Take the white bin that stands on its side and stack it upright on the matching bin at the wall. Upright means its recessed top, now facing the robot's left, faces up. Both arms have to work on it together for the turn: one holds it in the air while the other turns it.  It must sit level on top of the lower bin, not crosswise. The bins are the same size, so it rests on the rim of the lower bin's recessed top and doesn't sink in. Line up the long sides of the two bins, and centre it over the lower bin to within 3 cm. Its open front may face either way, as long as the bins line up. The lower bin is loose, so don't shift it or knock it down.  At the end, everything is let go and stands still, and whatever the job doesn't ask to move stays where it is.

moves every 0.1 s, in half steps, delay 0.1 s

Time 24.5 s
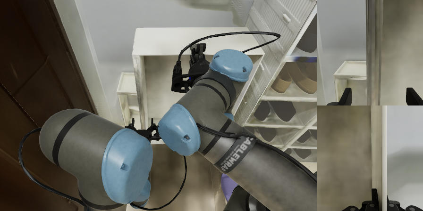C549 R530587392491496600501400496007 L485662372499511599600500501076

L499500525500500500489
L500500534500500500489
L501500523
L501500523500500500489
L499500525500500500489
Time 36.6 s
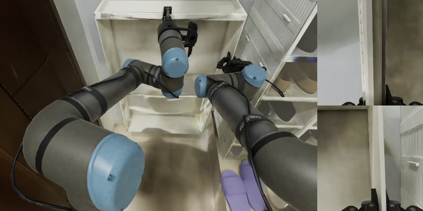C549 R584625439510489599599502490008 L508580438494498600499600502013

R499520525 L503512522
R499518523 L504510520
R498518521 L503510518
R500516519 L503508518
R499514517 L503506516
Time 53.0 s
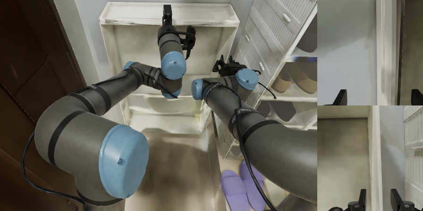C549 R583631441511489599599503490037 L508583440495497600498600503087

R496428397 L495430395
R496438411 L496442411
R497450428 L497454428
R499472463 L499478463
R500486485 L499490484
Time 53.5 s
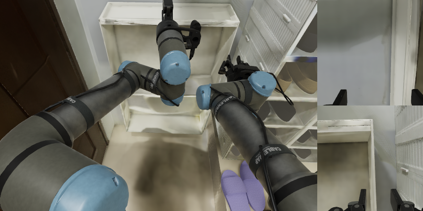C549 R582618421511489599599503490037 L507570421495497600498600503087

R500498500
hold
hold
hold
hold
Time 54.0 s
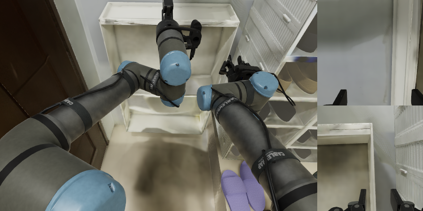C549 R582617420511489599599503490037 L507569419495497600498600503087

hold
hold
hold
hold
hold
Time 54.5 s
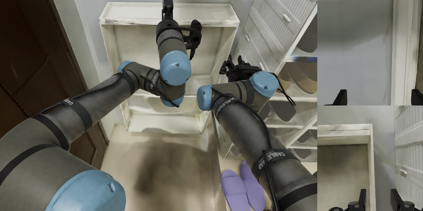C549 R582617420511489599599503490037 L507569419495497600498600503087

hold
hold
hold
hold
hold
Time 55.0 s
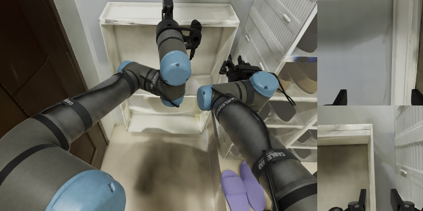C549 R582617420511489599599503490037 L507569419495497600498600503087

done
